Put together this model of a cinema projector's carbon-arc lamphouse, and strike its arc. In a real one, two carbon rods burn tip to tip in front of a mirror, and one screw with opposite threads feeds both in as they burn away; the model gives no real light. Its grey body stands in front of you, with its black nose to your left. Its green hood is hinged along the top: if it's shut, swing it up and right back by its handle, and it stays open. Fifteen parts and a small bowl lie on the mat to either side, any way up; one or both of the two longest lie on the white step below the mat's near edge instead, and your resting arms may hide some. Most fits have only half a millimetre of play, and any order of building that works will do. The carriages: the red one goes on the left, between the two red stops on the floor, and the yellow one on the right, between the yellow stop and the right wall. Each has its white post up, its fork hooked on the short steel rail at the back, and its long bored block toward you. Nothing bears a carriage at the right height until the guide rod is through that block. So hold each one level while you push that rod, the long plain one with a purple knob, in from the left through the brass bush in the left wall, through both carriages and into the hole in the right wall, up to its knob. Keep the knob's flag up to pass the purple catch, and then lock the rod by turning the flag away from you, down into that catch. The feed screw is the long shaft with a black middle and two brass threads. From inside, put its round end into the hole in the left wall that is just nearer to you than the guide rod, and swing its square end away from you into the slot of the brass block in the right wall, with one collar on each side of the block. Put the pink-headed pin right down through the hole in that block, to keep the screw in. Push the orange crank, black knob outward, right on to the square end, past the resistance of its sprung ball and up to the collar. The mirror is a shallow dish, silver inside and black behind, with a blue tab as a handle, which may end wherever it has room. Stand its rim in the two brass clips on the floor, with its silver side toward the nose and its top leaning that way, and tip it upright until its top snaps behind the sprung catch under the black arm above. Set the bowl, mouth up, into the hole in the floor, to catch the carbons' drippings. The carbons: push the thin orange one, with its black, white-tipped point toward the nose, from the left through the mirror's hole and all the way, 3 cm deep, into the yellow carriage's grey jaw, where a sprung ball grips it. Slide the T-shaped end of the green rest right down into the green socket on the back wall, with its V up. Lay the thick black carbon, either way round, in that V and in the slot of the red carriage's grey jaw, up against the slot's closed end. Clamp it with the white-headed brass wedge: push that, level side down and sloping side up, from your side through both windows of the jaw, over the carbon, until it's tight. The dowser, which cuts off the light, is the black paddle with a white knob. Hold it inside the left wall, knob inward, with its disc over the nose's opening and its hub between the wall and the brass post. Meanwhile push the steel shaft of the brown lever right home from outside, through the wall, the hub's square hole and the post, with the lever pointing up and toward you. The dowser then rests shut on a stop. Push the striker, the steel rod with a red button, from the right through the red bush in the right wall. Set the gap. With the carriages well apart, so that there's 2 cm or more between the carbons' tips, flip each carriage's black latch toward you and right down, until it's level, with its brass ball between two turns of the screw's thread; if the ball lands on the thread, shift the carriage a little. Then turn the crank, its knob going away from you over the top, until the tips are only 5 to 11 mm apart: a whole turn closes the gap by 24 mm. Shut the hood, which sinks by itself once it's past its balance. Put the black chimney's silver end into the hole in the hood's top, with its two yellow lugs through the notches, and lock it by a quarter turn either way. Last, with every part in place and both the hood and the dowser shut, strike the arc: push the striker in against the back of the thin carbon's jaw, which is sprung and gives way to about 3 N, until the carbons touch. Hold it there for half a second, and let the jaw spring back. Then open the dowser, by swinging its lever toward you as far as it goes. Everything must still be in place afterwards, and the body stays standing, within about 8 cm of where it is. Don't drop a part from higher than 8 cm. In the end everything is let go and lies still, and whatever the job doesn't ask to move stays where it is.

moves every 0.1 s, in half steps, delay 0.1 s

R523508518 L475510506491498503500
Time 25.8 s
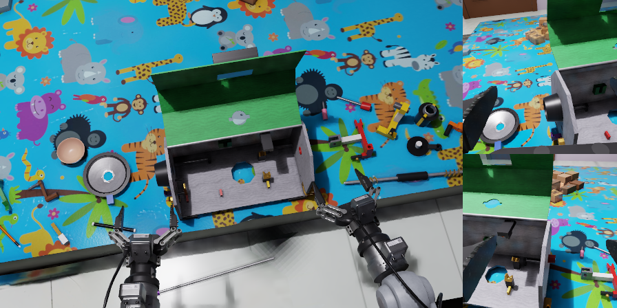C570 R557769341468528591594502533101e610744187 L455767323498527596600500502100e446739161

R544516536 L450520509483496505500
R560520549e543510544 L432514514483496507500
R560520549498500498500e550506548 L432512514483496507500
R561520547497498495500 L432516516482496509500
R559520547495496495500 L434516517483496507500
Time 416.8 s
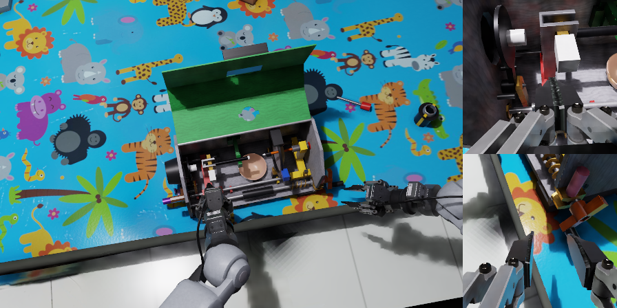C570 R575829346434571525515480597035e651719262 L484820349486560579598498519000e444760217

R508496524517480475500
R508496522517480475500
R510498524517480475500
R510498522517478475500
R502508523514482476500
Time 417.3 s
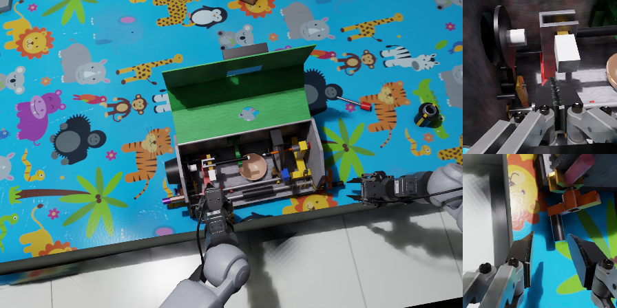C570 R579830351449582526490464593035e650717266 L484820350486560579598498519000e444760217

R494518523512484480500 Le493496507
R483526517508490489500 Le493496507
R485526514
R492524509
R497514506
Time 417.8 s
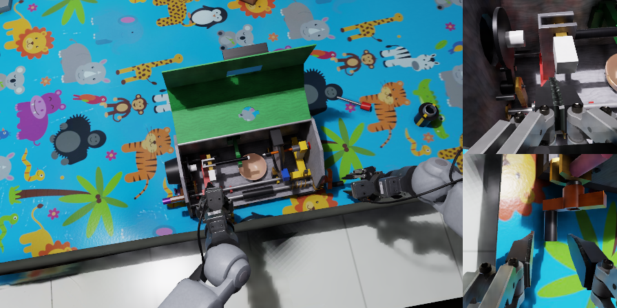C570 R576836355454585527480460590035e647721269 L485820350486560579598498519000e443760218

R497510506e490516498
R495512505
R491514503
R495514503
R497514504
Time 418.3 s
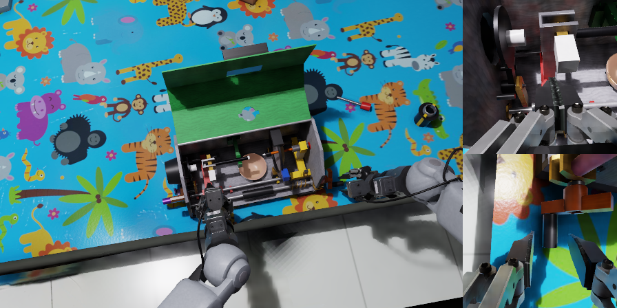C570 R575839356455585527480460590035e644724270 L484820350486560579598498519000e443760218

R495512505
R495506503
hold
hold
hold
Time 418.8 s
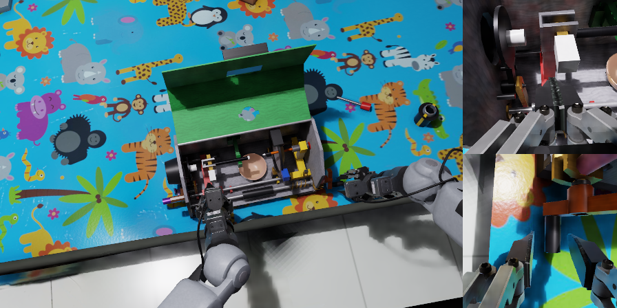C570 R574840357455585527480460590035e643725271 L484820350486560579598498519000e443760218

hold
R502500502500500500474
R502500502500500500474
R500500500500500500483
hold
hold
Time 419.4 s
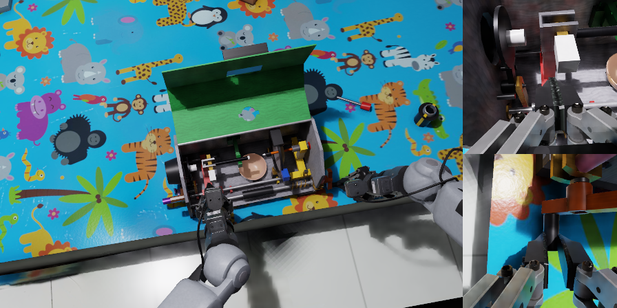C570 R574840357455585528480460590014e643725271 L484820350486560579598498519000e443760218

hold
R498500500500500500505
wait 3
R501492492
R502486486
R500480486
R500478488
R499474494
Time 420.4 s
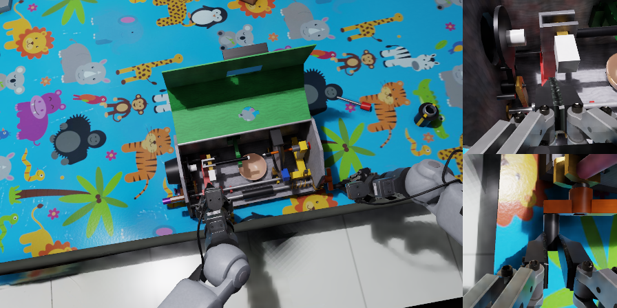C570 R575837355455585528480460590014e645723269 L484820350486560579598498519000e443760218

R498474498
R497474504
R497474508
R496476513
R495476517
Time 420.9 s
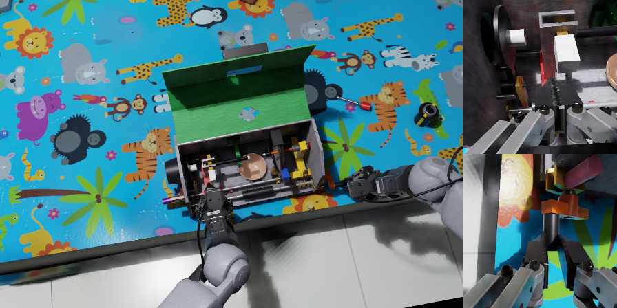C570 R575831355455585527480461590014e647720269 L484820350486560579598498519000e443760218

R494480521
R494484525
R493490527
R493494529
R495498515
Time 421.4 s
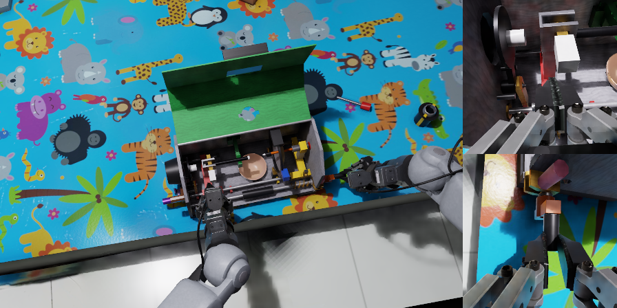C570 R573828361455585528480460590014e646721271 L484820350486560579598498519000e443760218

R496502513
R496504513
R495506515
R496508511
R496510511
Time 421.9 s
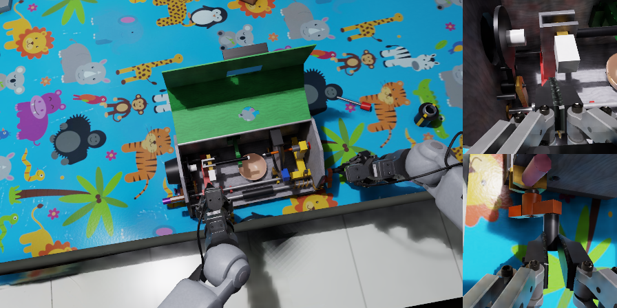C570 R573829364455585528480460590014e644722273 L484820350486560579598498519000e443760218

R496510509
R497508506
R498504502
hold
hold
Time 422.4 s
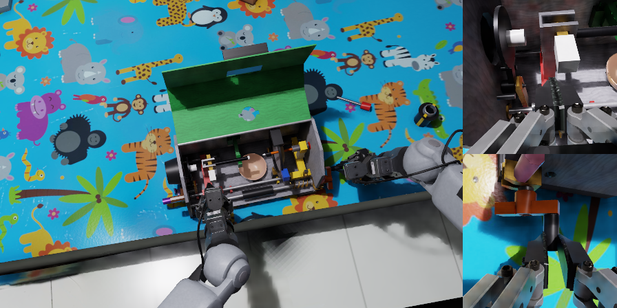C570 R572831366455585528480460590014e642724274 L484820350486560579598498519000e443760218

hold
L499504506
L496508509
L498508510
L498506510
L500508512500502500500
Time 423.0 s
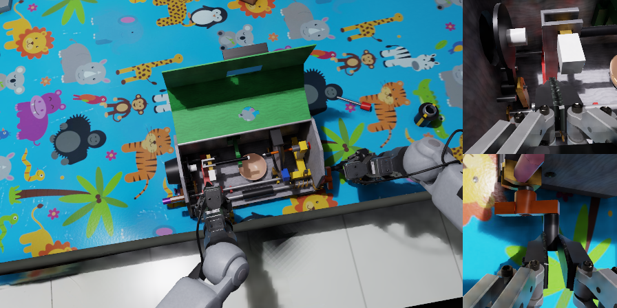C570 R572831366455585528480460590014e642724274 L484821351486560579598499519000e443760219

L498506512
L499508508
L501510504
L503508496
L504502491
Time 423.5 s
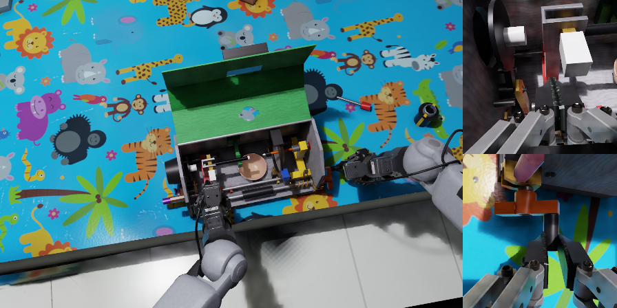C570 R572831366455585528480460590014e642724274 L483823352486560579598499519000e443760220

L504500489
L507502485
L507502483
L507504485
L507504485
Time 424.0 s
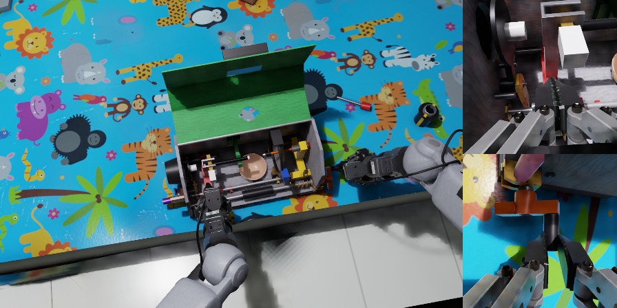C570 R572831366455585528480460590014e642724274 L484823350486560579598499519000e443760219

L505504481
L505504483
L507504485
L507504483
L507504483
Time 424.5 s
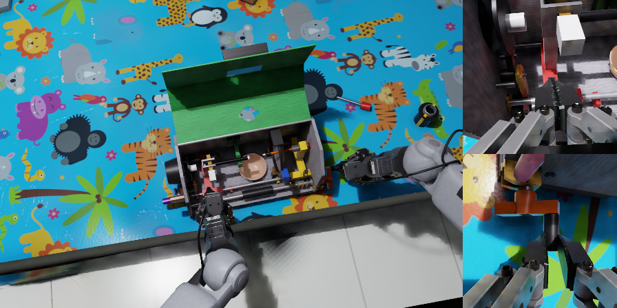C570 R572831366455585528480460590014e642724274 L484823347486560579598499519000e443760217

L505506485
L505506485
L505506485
L505506485
L505508485
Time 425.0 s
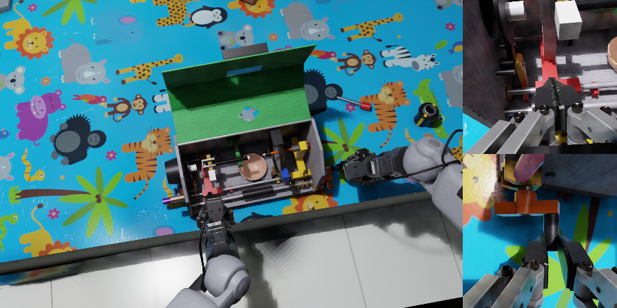C570 R572831366455585528480460590014e642724274 L485824344486560579598499518000e443760215

L504508487
L504510487
L504512487
L504512487
L504516487
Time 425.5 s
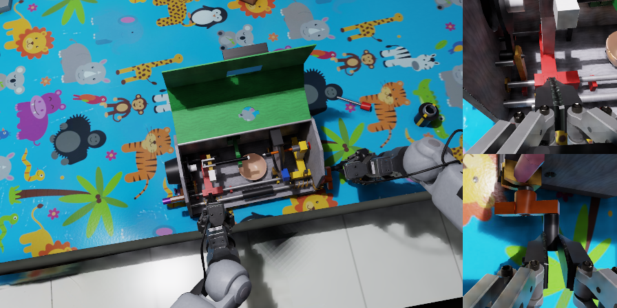C570 R572831366455585528480460590014e642724274 L486826342486560579598498518000e443759213

L502516488
L502516490
L504516491
L504518491
L506518491
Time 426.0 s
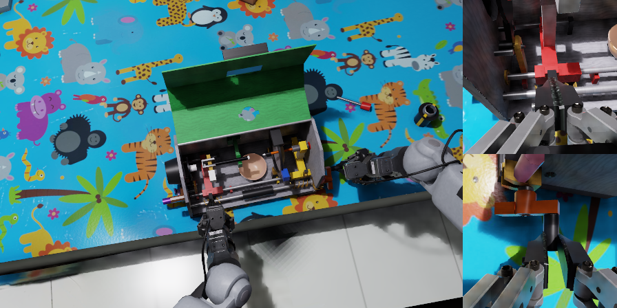C570 R572831366455585528480460590014e642724274 L486828341486559579598499519000e443760213

L505512493
L505508495
L503508492
L503508492
L503508494
L505508495
L503508494
L503508494
L505498481
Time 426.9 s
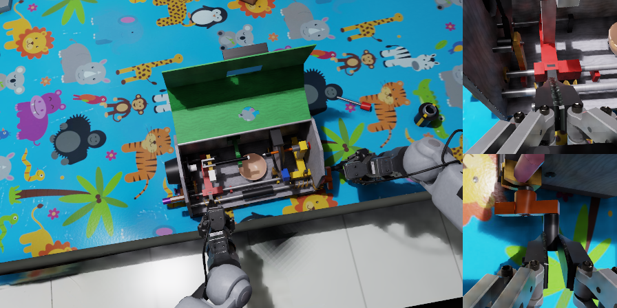C570 R572831366455585528480460590014e642724274 L486829341486559579598499519000e443760212

L510486467
L511478459
L512470466
L508482479
L505492493
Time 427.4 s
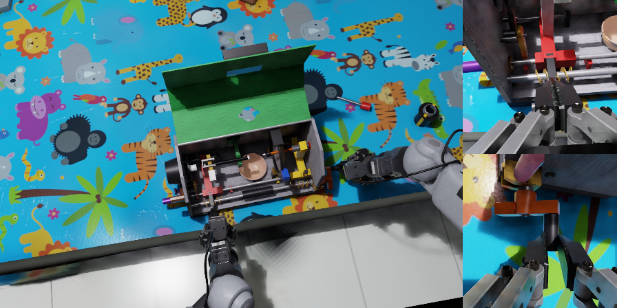C570 R572831366455585528480460590014e642724274 L488825333486560579598499518000e441759208

L500496500
hold
hold
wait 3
L526490503500514510500
L554480507501528518500
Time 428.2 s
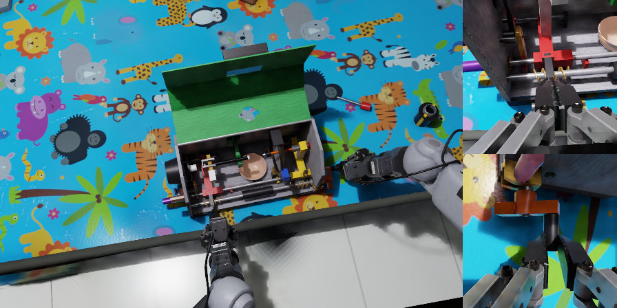C570 R572831366455585528480460590014e642724274 L489825333487560579599502515000e441758209

L569472512501534518500
L567470514501534518500
L567468514503534519500
L569470512503534519500
L567470512503534519500
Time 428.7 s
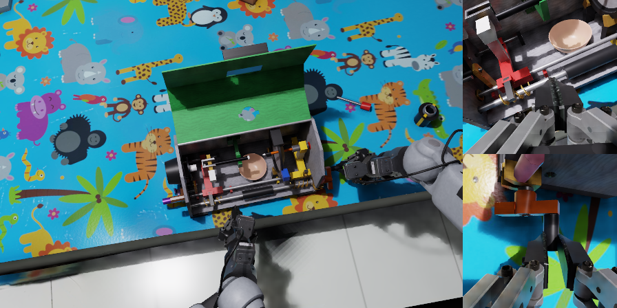C570 R572831366455585528480460590014e642724274 L504819335499559581597518487000e438757215

L567470514503536519500
L567470514502536521500
L567470514502534521500
L569468512503534519500
L571468513503534519500
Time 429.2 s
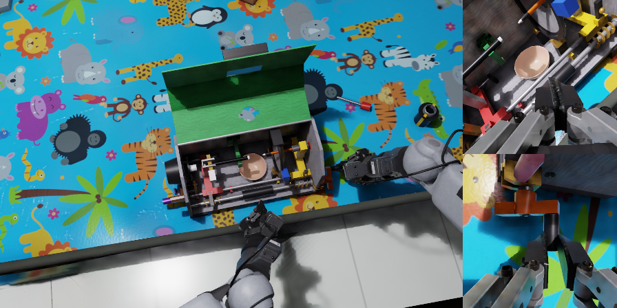C570 R572831366455585528480460590014e642724274 L520813337514560579584536459000e435755228

L569468514503534519500e488474589
L569468514503534519500e484458611
L559478525503536519500
L553488534502538521500
L532510550502534523500e498426624
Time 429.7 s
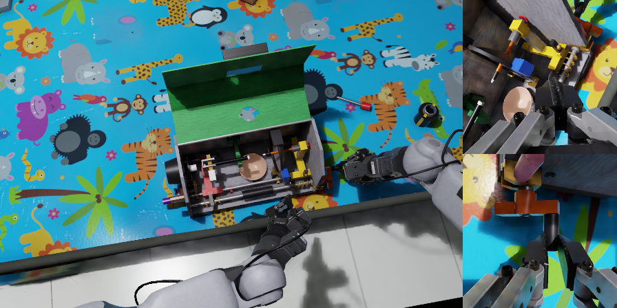C570 R572831366455585528480460590014e642724274 L537808340528563573560548436000e433747250

L524520561504534523500
L517530566504534523500
L515528564504532521500
L504516545503518515500e517448562
L504514537502514513500e519454552
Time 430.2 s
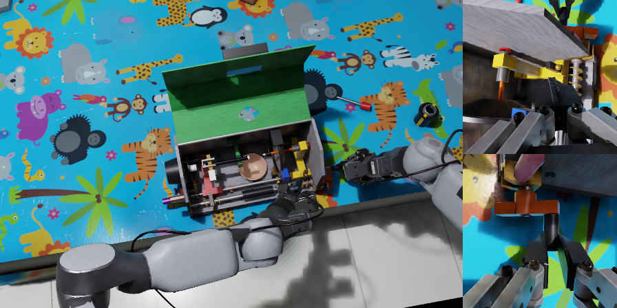C570 R572831366455585528480460590014e642724274 L544813353536567564529557424000e436731275

L511518532502518511500
L506514538502514511500
L501514531502510511500
L506508523501506504500
L505510519
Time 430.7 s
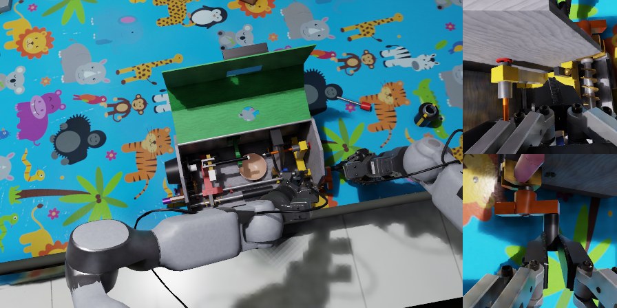C570 R572831366455585528480460590014e642724274 L546817359539570560516559421000e440724283

L503510517502502502500e516490515
L504510513e516488515
L502510514
L503510515
L502506511
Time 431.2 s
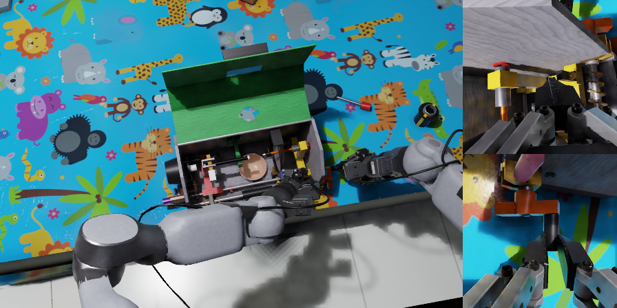C570 R572831366455585528480460590014e642724274 L548819361539570561515560421000e443723285

L501502504
hold
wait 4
L501504504
L503508509
L503510509
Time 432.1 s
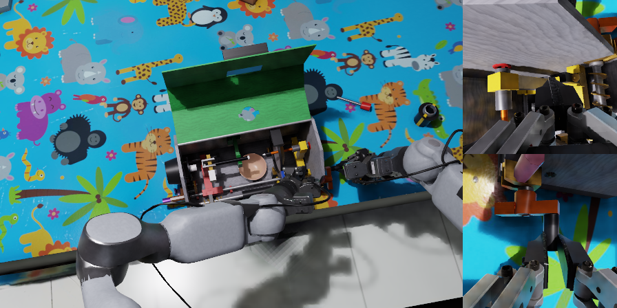C570 R572831366455585528480460590014e642724274 L548820363539569561515560422000e445724285

L503512507
L505514505
L505512505
L505510497
L506510491
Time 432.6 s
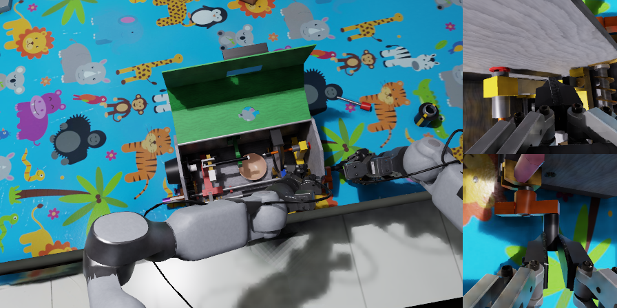C570 R572831366455585528480460590014e642724274 L549822365539570561515560422000e447725286

L505508485
L503504484
L503502482
L503504480
L503506480
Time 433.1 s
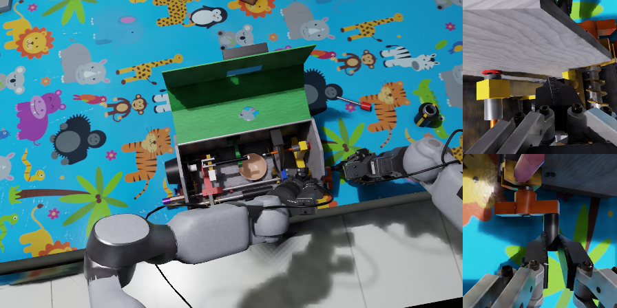C570 R572831366455585528480460590014e642724274 L550823362538569561515560422000e448726285

L503506482
L503506482
L503506482
L503506482
L503508482
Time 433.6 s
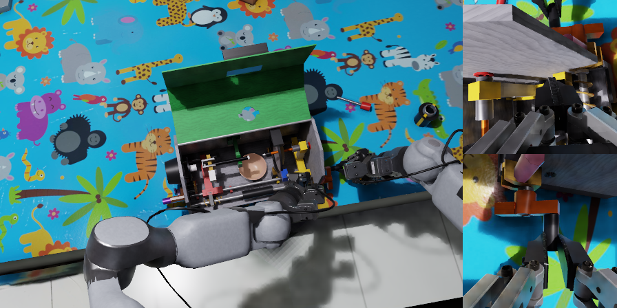C570 R572831366455585528480460590014e642724274 L551824359538569561515560422000e447727284

L501508482
L501508484
L500510486
L500512486
L500512486
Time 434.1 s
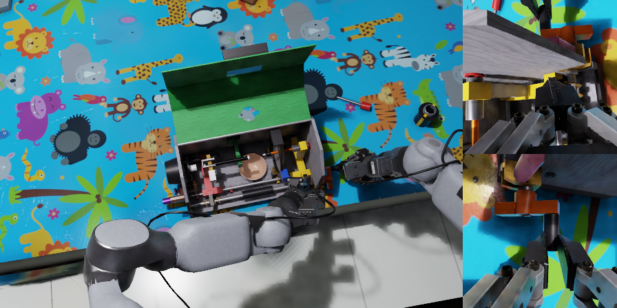C570 R572831366455585528480460590014e642724274 L551825357538569561515560422000e447728283

L500514486
L502514488
L502514490
L501514492
L501516492
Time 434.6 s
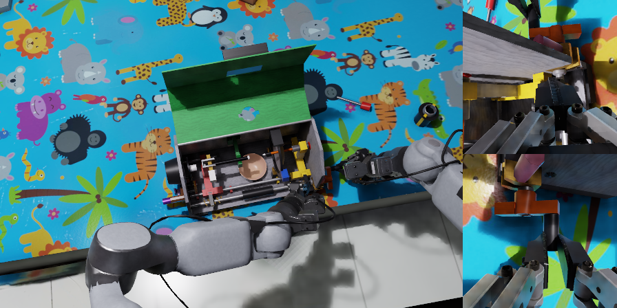C570 R572831366455585528480460590014e642724274 L552828354539569561515560422000e448729282

L499516492
L499510494
L497508493
L497508493
L497508493
L497508493
L497508493
L499508494
L499506494
L491494482
L484484473
